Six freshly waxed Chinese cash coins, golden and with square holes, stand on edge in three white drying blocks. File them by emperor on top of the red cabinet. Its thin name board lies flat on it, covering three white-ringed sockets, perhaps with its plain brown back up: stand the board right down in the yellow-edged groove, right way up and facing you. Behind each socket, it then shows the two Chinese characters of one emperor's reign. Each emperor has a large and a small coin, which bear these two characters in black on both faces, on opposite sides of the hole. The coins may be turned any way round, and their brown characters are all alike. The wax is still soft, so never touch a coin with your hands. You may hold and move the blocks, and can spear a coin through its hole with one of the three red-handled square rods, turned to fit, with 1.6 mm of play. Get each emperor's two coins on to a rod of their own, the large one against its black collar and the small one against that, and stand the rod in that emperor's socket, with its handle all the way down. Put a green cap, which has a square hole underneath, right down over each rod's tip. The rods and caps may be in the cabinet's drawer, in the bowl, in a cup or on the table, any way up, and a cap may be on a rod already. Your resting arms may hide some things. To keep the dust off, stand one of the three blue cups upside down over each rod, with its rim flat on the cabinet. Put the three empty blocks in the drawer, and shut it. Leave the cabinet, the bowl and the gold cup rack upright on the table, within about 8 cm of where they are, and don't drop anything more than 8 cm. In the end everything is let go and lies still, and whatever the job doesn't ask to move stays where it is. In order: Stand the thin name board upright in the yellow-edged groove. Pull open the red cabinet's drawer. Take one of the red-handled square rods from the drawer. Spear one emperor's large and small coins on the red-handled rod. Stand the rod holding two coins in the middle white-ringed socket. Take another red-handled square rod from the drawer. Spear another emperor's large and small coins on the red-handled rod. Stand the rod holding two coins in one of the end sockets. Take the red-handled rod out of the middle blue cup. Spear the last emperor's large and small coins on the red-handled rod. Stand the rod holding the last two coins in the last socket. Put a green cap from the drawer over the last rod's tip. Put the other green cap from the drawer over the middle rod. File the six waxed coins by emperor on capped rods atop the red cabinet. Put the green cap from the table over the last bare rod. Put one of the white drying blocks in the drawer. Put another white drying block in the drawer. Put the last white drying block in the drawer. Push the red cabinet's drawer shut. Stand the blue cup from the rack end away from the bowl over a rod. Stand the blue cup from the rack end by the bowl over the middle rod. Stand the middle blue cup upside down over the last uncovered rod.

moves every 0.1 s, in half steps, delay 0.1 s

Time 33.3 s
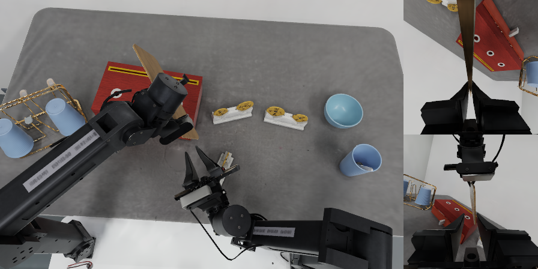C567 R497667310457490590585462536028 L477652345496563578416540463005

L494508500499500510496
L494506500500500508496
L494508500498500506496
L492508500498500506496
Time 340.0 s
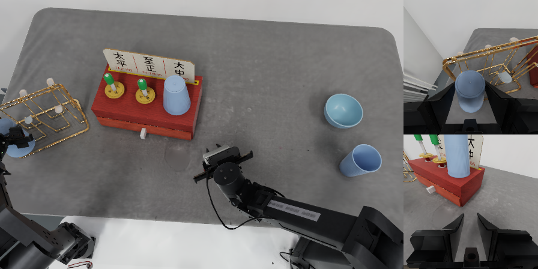C567 R512700324468550580591495540030 L367689332473559576596511526061

hold
hold
hold
R526490494498502500540 L499480484514500493490
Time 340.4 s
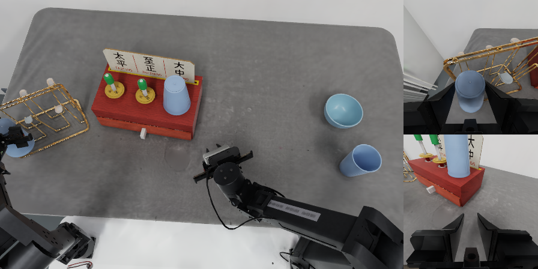C567 R512699323468550580591495540037 L366689332473558577596510527061

R555482489496504500540 L496458468529500488490
R565480486494504500540 L502436472527502490490
R559486484492502498527 L509426487516504493490
R543494487494502496514 L510442495506504494490
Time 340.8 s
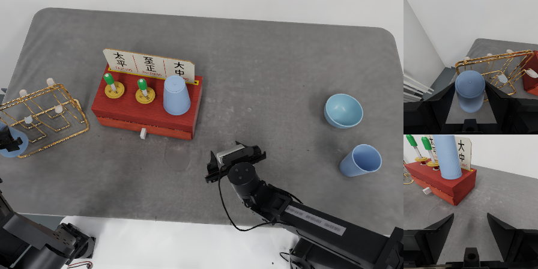C567 R522695322470551580593497537085 L365678328474548584596502528061

R541494488494502496500 L508446494
R547492487494502498500 L508442493
R545488489 L508438494
R551490485494500498500 L520444499500504498490
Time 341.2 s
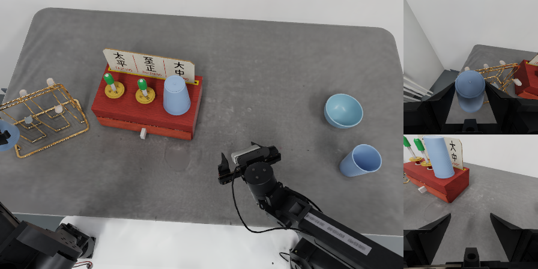C567 R532692320472553580594497535088 L366665327475547584596501528061

R559486484494502498500 L532446504498506498490
R567486482492502498500 L549454511496508498490
R567490480492502498500 L561470518496508498490
R565488480492502498500 L565480520494508496490
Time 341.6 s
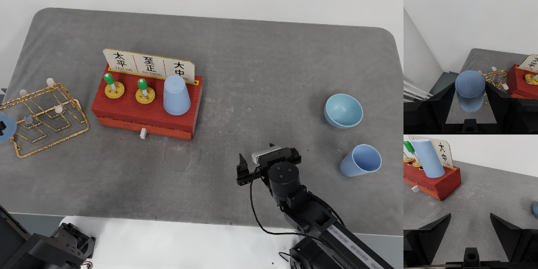C567 R544689318476556579595497531088 L374657330479548585597501523061

R565486482494500498500 L563478520496508498490
R565488482494500498500 L563476518496508498490
R563490480494500500500 L563476520496508498490
R563490480494500500500 L561478520496508498490
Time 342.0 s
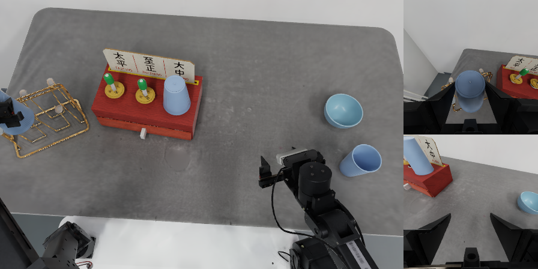C567 R559687315480559578596498527088 L386652335486550585599501516061

R561488480494498500500 L561478520496506500490
R561488482494496500500 L563480520496506500490
R559488482496496500500 L561482520498506500490
R559490482496496498500 L561488520498506500490
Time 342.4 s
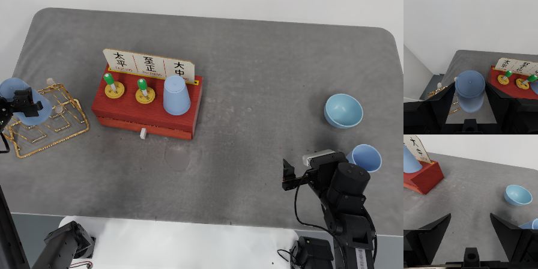C567 R573685312483562576597499523088 L399647340491552585599501510061

R557490481496496498500 L563490522498506500490
R557492481496496500500 L563492522498506500490
R559492484496496500500 L561490522498506500490
R559492484498496500500 L561490524500506500490
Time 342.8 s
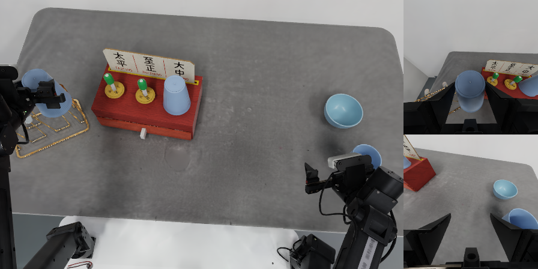C567 R589684309486566574598499520088 L414645345497553585600501502061

R559494484498498500500 L561490524500506500490
R557496485498498500500 L561488524502506500490
R559498486498498500500 L559486526502506500490
R561498486498498500500 L559486526502506500490
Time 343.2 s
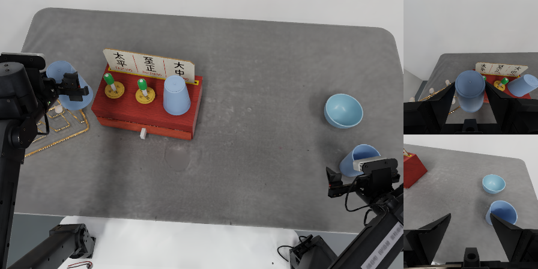C567 R603685305488568572599500517088 L427644350503553585600501496061

R561500486498498500500 L561488526504506500490
R561500488500500500500 L563494526504506500490
R561502488500500502500 L560496528504506500490
R559500490500500502500 L560500528504506498490
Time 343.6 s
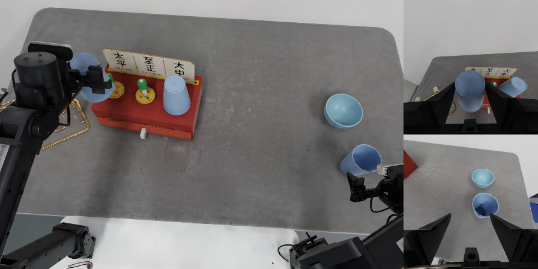C567 R617686302490571570599500515088 L440643355508552585599501490061

R557502491498500502500 L560500528506506498490
R533516512 L562500528506508498490
R512530531 L562500528506508498490
R500520526 L560502528506506498490
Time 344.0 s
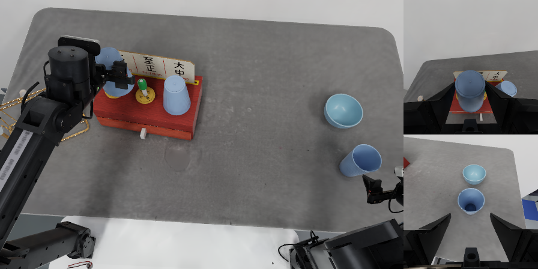C567 R623690305489572569599499516088 L453645360514550585599501483061

R499506512 L557504525506506498490
R498498502 L533500518
R494500502 L519512513
R494498502 L515522511
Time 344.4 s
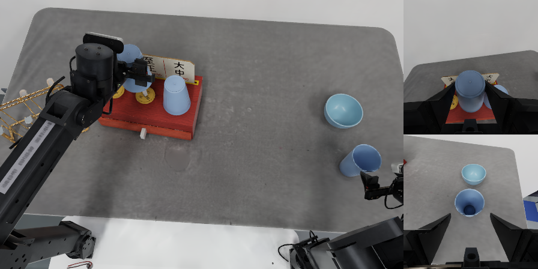C567 R623691306490572569599499515088 L460646363517549586598500480061

R494498502 L513526509502500500490
R496498502 L508528506
R496498500 L502522504
L500522502
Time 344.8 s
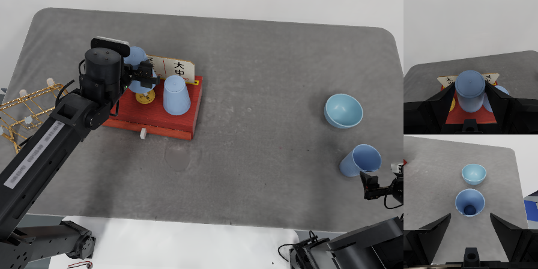C567 R623691305489572569599500515088 L462652364518549586598500480061

L498518502
L498514502
L498514500
L498514500
